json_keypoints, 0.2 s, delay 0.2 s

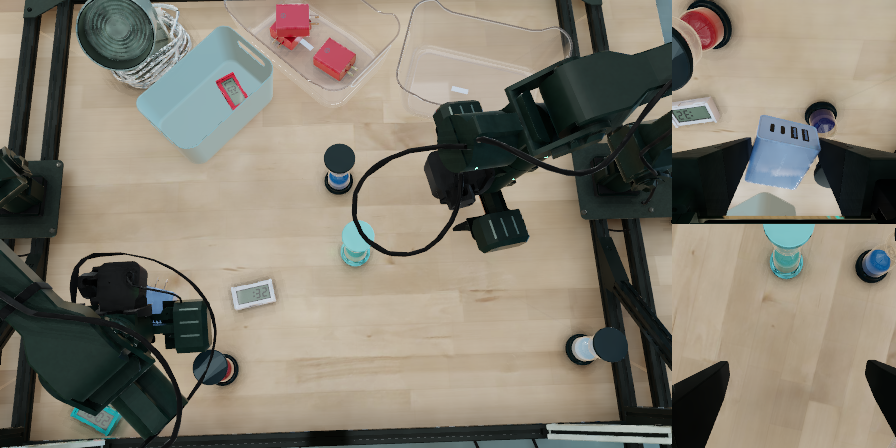R -69 -170 172, -7 33 -94, 97 23 1, 79. L -206 234 111, 31 0 -95, -2 100 0, 54. Camera -308 -4 909, 27 -2 -96, -4 -100 1
{"right": {"points": [-60.0, -209.9, 285.0, -116.8, -181.5, 171.8, -20.3, -158.9, 172.4]}, "left": {"points": [-242.8, 233.3, 225.2, -206.5, 270.7, 111.0, -204.9, 197.0, 111.2]}}

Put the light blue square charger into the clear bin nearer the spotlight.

{"right": {"points": [-60.1, -210.0, 285.0, -117.0, -181.6, 171.8, -20.3, -158.9, 172.4]}, "left": {"points": [-242.7, 230.7, 228.3, -206.5, 247.4, 113.9, -205.8, 215.1, 114.0]}}
